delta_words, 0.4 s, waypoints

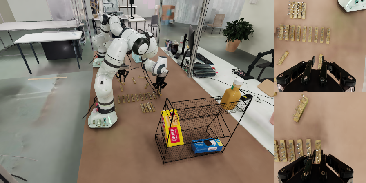R 215 817 1200, -1 100 0, 98 1 18, 22. L -144 732 1256, 4 99 -14, -96 0 -27, 34. Camera 865, 0 57 82, 100 0 0

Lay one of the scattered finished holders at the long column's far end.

R left 5 up 2 near 6 tipaway 0 close 22 L left 29 down 74 near 108 tipnear 1 cw 4 close 1
